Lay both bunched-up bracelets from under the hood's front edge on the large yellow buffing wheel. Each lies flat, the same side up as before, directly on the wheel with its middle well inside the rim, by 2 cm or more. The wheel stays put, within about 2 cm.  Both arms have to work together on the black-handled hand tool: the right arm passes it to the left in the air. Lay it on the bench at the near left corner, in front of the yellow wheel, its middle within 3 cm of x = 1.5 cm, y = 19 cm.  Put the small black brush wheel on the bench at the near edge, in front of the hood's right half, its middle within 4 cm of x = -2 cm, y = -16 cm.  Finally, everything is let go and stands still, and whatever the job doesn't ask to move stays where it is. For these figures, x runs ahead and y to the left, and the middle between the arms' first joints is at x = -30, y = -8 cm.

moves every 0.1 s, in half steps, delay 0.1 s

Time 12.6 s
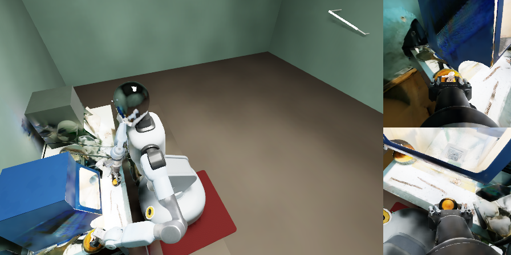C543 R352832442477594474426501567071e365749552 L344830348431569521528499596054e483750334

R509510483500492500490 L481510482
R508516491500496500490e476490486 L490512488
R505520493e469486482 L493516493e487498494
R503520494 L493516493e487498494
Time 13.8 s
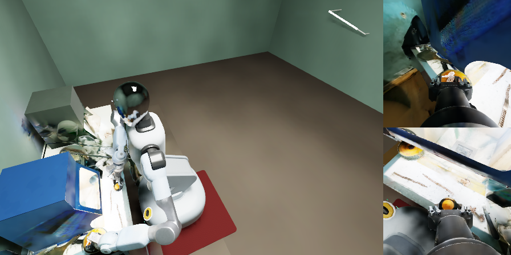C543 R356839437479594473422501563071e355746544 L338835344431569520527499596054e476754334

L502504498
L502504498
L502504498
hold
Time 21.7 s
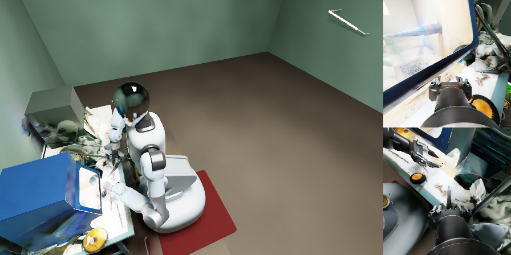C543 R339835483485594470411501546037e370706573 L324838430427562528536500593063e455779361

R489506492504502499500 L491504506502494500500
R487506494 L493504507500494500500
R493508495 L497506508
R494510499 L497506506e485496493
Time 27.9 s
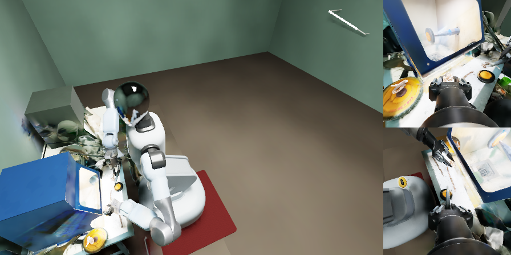C543 R358819449502595468400501495022e345703552 L349830391425561526533499595042e476746329

R514500448500478502490 L527502430
R513500450500478500490 L523502427e527458487
R515500448500478500490e454480419 L522502425e524460488
R510498445500478502490e455474413 L520502424
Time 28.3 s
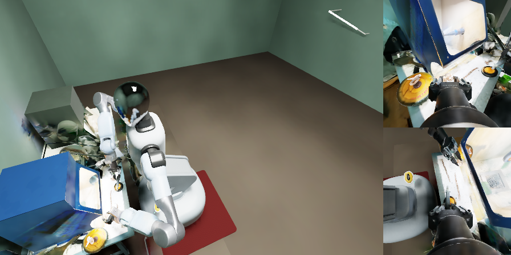C543 R362819440507595468402501481022e336702539 L353829379425561527533499594042e480738325

R511500449502478502490 L520504422
R514502448500478500490 L518504424
R514500444500478500490e471474411 L516504424
R513498437500476502490e474466398 L504508423
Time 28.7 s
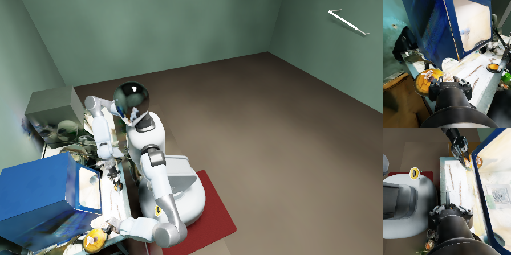C543 R366818429512595470407501465022e329698523 L356828365425561527533499594042e482730323

R511498441500474502490 L495512428
R509502451500480502490 L491510437
R505502458500486502490e495470424 L489512457
R508500465500486500490e499460425 L489516474
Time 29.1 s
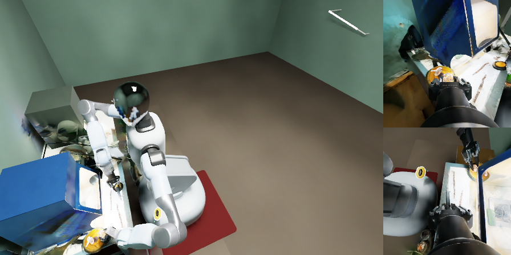C543 R370818417517594472414500449022e325693504 L355830352426561526533499595042e482728322

R498500475502488502490 L486516485
R498502479502492502490 L490514488
R502502480500494500490e506472454 L494512489
R501500482498494500490e507468452 L496510491
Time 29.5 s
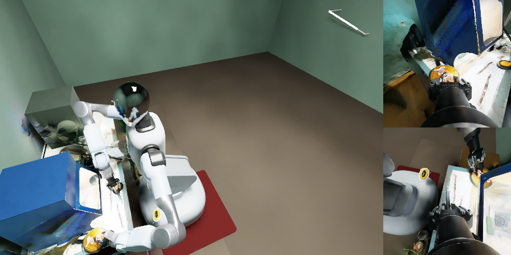C543 R371818413519595474418501443022e325688495 L353832350425561526532499595042e481730322

R493502493 L497508495
R497502493502498502490 L498508498e503514507
R502502490502496500490 L498510500
R502502486e505486472 L500514500
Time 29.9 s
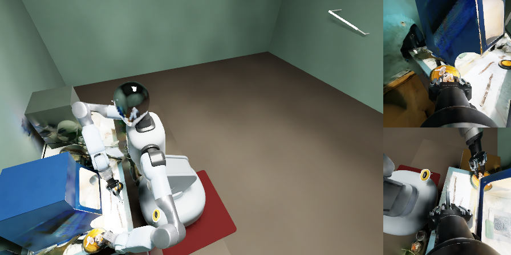C543 R371818411519595474420500441022e326684489 L352833349425561526533500595042e480732323

R499500486498496500490e507486475 L502514500
R497502493 L502510498
R494502501 L504506499
L504504501
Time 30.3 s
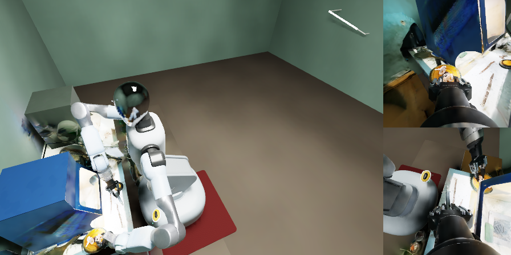C543 R372817409520594474421500439022e327683485 L352834349425561526532500595042e480734324

L502504500
L502504500
L502504500
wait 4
L500500500500500500516
L500500500500500500516
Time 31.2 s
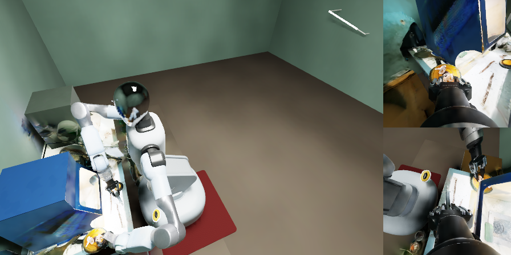C543 R371818409520594474421500439022e327682485 L352835349425561526532500595042e480734324

L500500500500500500513
hold
hold
hold
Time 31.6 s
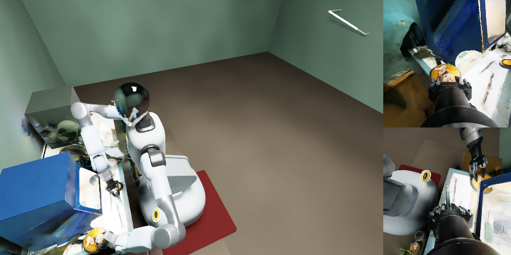C543 R371818409520594474421500439022e327682485 L352835349425561526532500595056e481733324

hold
L504492499
L509484497
L525464511498506498500
L536448527497512495500
L537450543495516493500
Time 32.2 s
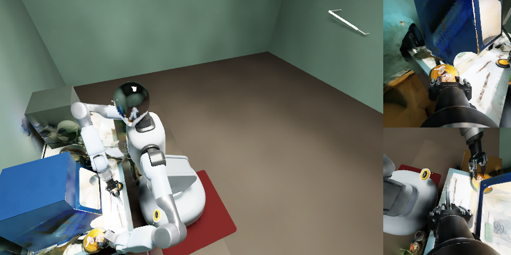C543 R371818409520594474421500439022e327682485 L356830350427563527535500594056e482728322

L537458555493518493500
L538460560494520491500
L523474539497512493500
L519476542497512495500
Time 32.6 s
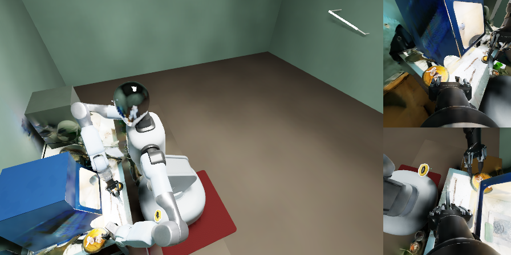C543 R371818409520594474421500439022e327682485 L363823359435568532546501589056e484717320

L525472553493518493500
L527462564493522493500
L515472543497514495500
L510476546497512495500
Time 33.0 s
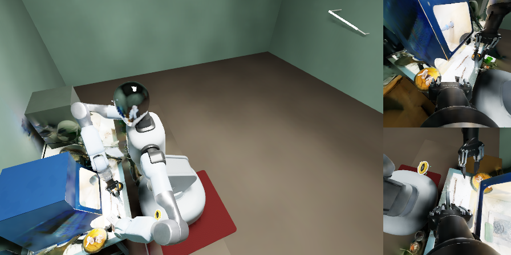C543 R371818409520594474421500439022e327682485 L369819369443573537556502583056e484713319

L514476557493516493500
L515468574495520493500
L505476552498514498500
L505478552496514497500
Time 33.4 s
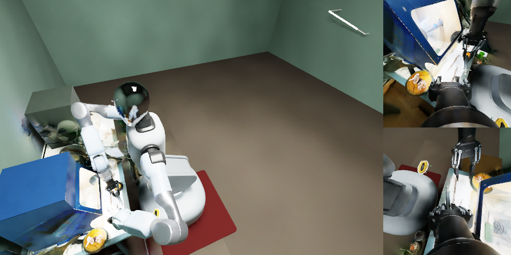C543 R371818409520594474421500439022e327682485 L373815379451578539564501577056e483714319

L511478561493518493500
L510468577495520493500
L503476551496512497500
L503484553498512498500
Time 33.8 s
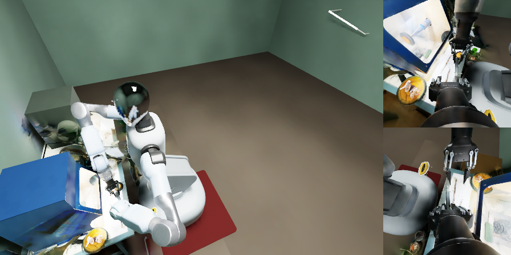C543 R371818409520594474421500439022e327682485 L375812390460582541572501569056e481720319

L506494556497514493500
L503490560497514495500
L498492534498508498500
L494504521
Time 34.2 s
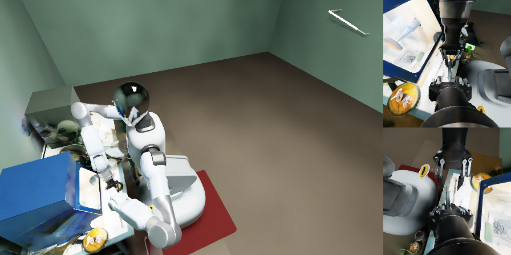C543 R371818409520594474421500439022e327682485 L377811400467585542578499563056e476727320

L491516515500502500500
L493520515
L492516511
L492514509498502500500
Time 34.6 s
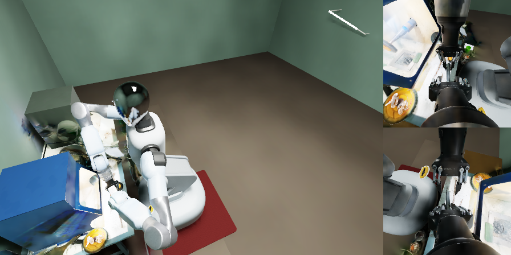C543 R371818409520594474421500439022e327682485 L376814404468585543579499561056e471729319

L495510507
L493510503
L495510505
L493512505
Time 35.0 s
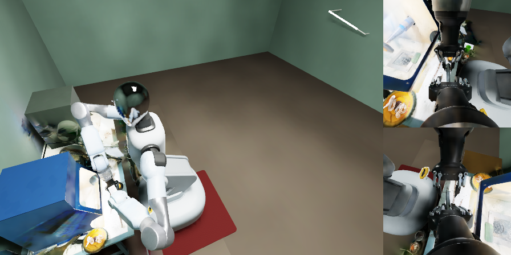C543 R371818409520594474421500439022e327682485 L375816405469585542579499561056e468730319

L493508503
L496504499
Le495490495
Le495490495
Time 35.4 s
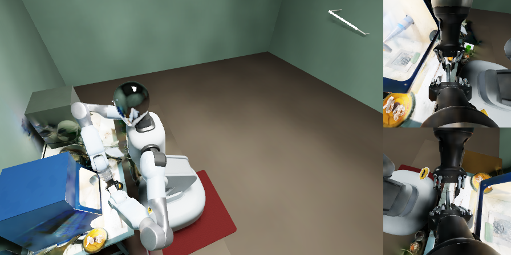C543 R371818409520594474421500439022e327682485 L374818406469585543580498561056e467731319

hold
hold
hold
hold
hold
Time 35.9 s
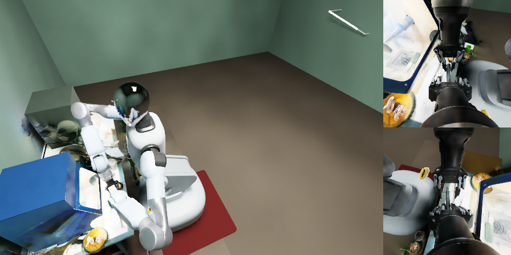C543 R371818409520594474421500439022e327682485 L374818406469585542580499561056e466731319

hold
L500500500500500500460
L500500500500500500460
L500500500500500500460
